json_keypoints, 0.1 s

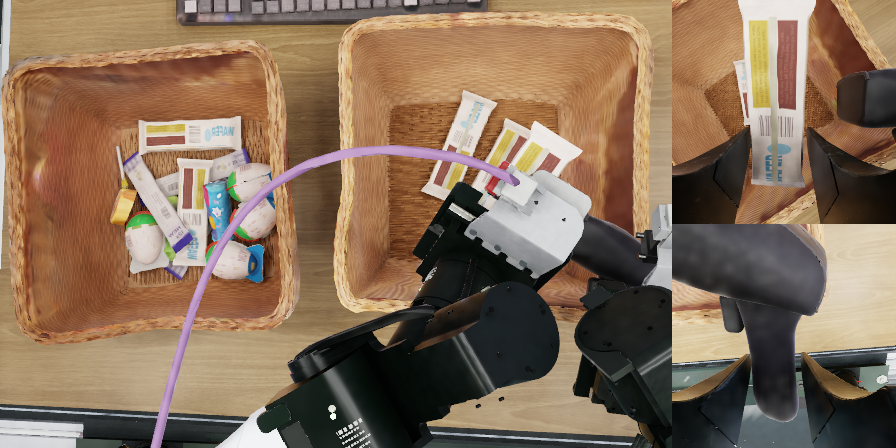R 205 -192 236, 40 -3 -92, -7 -100 0, 40. L 308 -85 257, 69 -43 -58, -52 -85 1, 45. Camera 286 -11 855, 3 11 -99, 2 -99 -11
{"right": {"points": [157.7, -188.5, 346.1, 207.6, -161.8, 236.2, 203.2, -221.4, 235.9]}, "left": {"points": [224.6, -33.7, 326.2, 291.1, -112.6, 257.0, 324.8, -57.5, 256.6]}}

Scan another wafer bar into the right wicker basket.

{"right": {"points": [158.0, -188.3, 345.9, 206.4, -181.4, 235.9, 204.9, -201.4, 235.8]}, "left": {"points": [239.2, -35.8, 302.5, 307.8, -109.5, 230.6, 338.1, -57.6, 231.3]}}
